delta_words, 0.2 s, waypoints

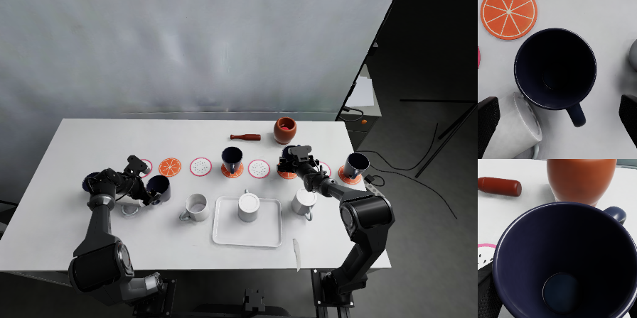R 219 851 563, -16 57 80, 98 3 17, 83. L -324 806 404, 27 89 37, 80 0 -59, 99. Camera 952, 0 84 55, 100 0 0

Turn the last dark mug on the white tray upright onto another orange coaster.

R right 2 up 4 away 7 tipaway 3 ccw 1 tipright 1 close 41 L left 2 up 1 away 5 tipaway 0 open 1
